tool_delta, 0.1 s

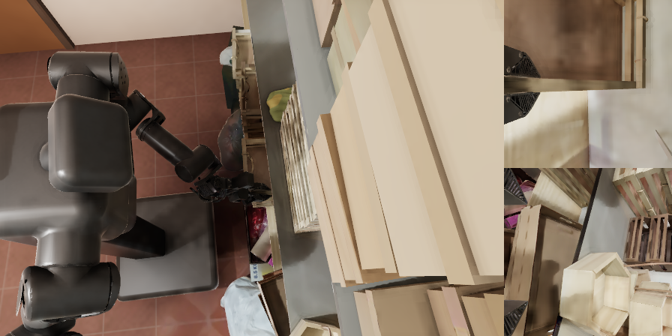R -33 894 -199, 72 57 39, 47 1 -88, 103. L 55 1139 301, 77 64 7, 7 2 -100, 16. Camera 950, 0 94 33, 100 0 0

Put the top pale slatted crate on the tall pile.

L503500493500501500484
